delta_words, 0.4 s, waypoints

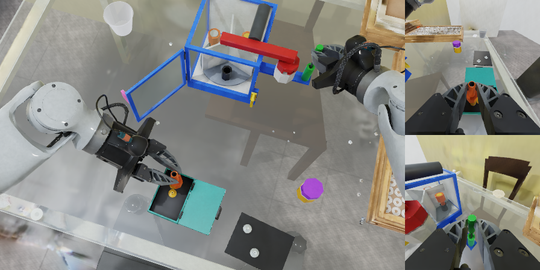R 246 714 438, -39 51 77, 89 0 46, 14. L -56 744 183, 76 57 -30, -37 -1 -93, 14. Camera 834, 0 94 34, 100 0 0

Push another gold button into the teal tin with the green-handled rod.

R down 6 near 2 tipaway 0 open 27 L right 0 tipaway 0 close 14
